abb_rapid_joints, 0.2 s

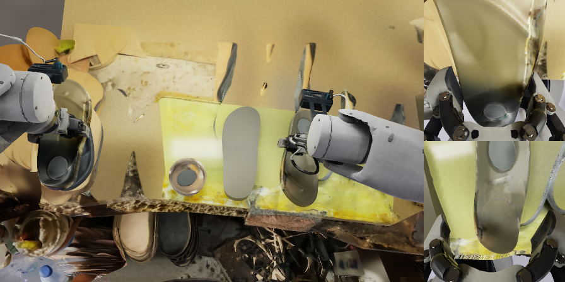R joints 22 -44 -44 -104 48 51 23, 467 -245 63, 33 -5 -94, -17 -99 0, 118. L joints 4 -34 6 -94 -7 33 -67, 475 298 126, 20 0 -98, -3 -100 0, 96. Camera 144 29 868, 39 -6 -92, -2 -100 6
T_ROB_R: MoveAbsJ [21.6,-44.1,-44.4,-104.1,48.5,50.8,23.4], vmax, fine, tool0;
T_ROB_R: g_MoveTo 117.8;
T_ROB_L: MoveAbsJ [3.9,-33.9,5.8,-94.0,-6.7,33.0,-67.4], vmax, fine, tool0;
T_ROB_L: g_MoveTo 96.4;

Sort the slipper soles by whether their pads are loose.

T_ROB_R: MoveAbsJ [23.0,-44.8,-46.2,-104.2,49.8,50.2,22.3], vmax, fine, tool0;
T_ROB_R: g_MoveTo 119.0;
T_ROB_L: MoveAbsJ [4.9,-34.2,6.1,-93.5,-6.8,32.8,-66.4], vmax, fine, tool0;
T_ROB_L: g_MoveTo 60.4;
